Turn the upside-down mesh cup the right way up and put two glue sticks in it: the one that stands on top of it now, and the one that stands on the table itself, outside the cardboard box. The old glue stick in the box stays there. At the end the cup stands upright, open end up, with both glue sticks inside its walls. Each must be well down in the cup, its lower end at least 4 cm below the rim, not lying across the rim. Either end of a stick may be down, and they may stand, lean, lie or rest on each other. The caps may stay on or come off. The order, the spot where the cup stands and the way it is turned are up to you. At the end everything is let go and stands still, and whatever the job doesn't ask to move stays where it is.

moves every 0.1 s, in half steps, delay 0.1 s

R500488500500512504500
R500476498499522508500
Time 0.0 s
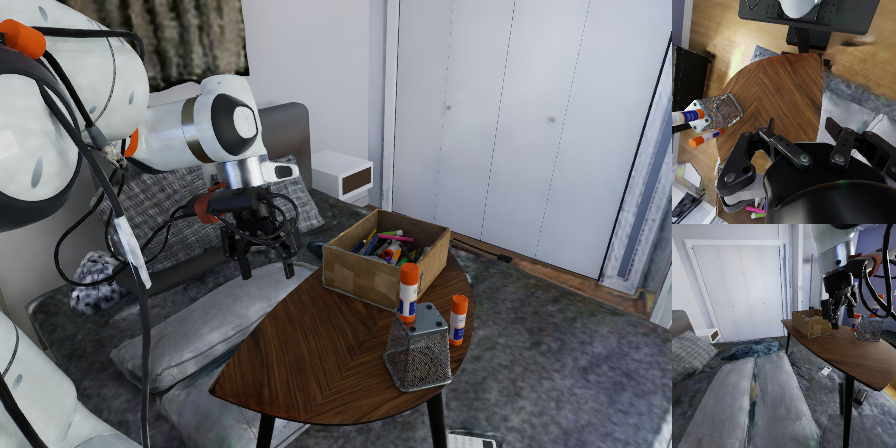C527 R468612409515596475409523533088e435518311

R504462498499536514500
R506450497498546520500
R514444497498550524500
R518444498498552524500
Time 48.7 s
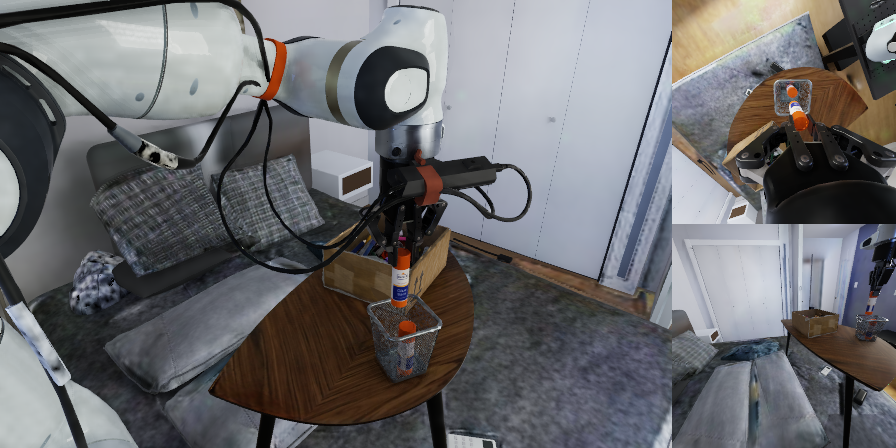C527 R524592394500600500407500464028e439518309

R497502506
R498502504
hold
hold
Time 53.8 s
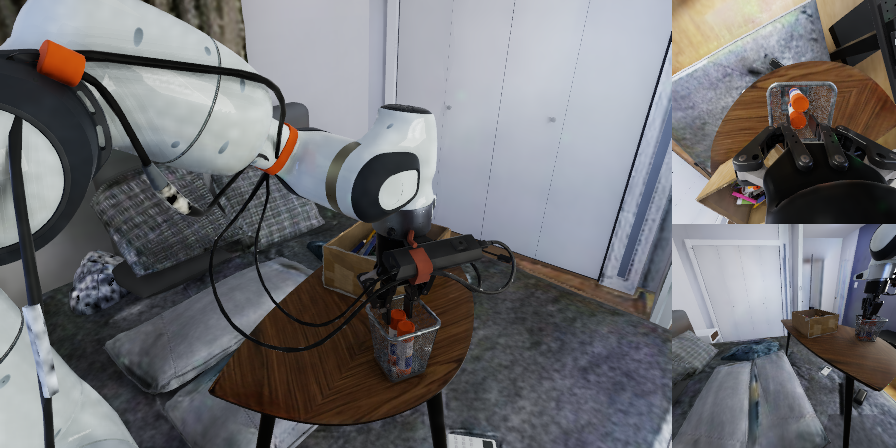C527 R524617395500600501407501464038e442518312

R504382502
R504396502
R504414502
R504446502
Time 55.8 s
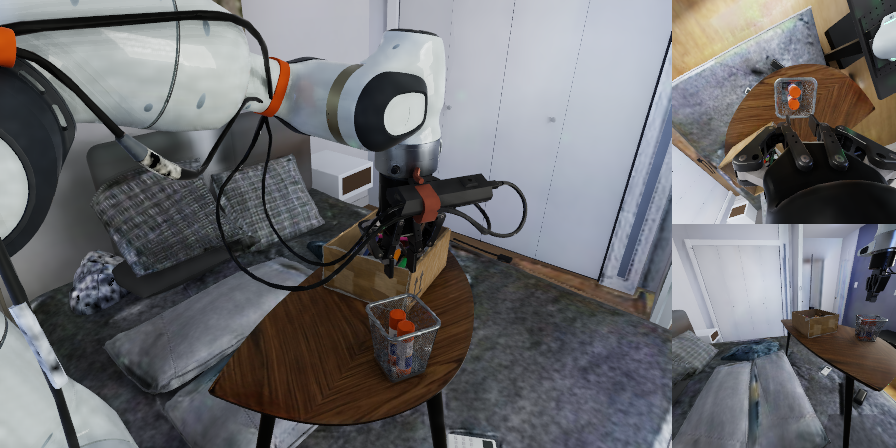C527 R524598396499600501407500464038e440518310

hold
hold
hold
hold
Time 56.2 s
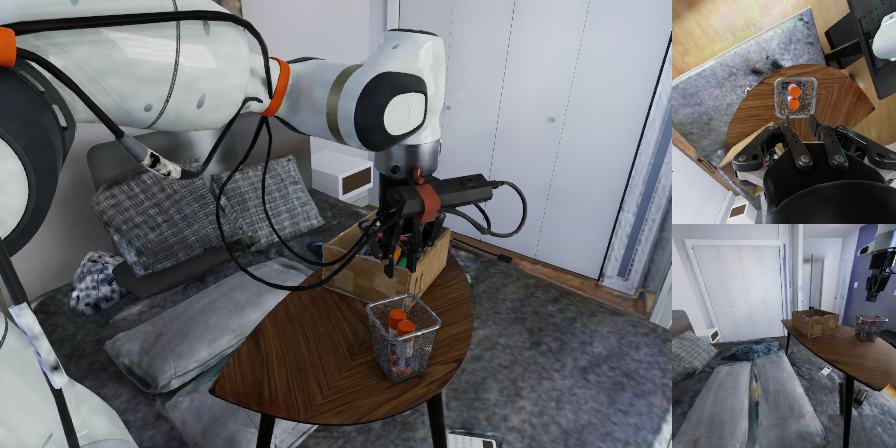C527 R524598396499600501407500464038e440518310

hold
hold
hold
hold
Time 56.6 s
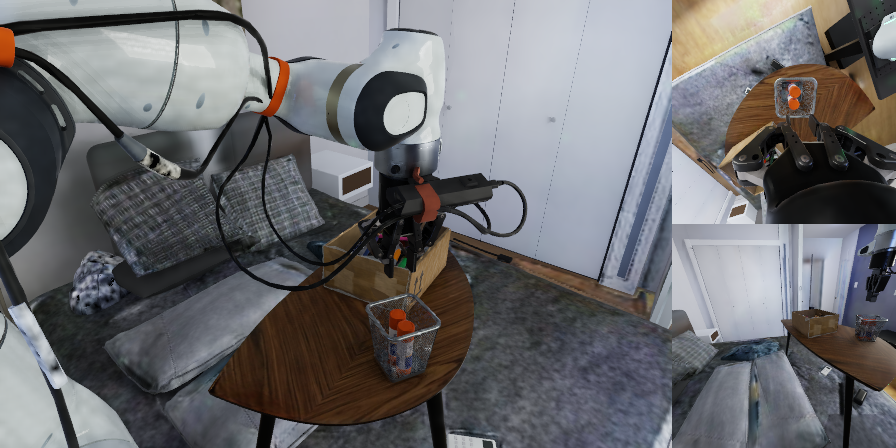C527 R524598396500600501407500464038e440518310

hold
hold
hold
hold
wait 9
done
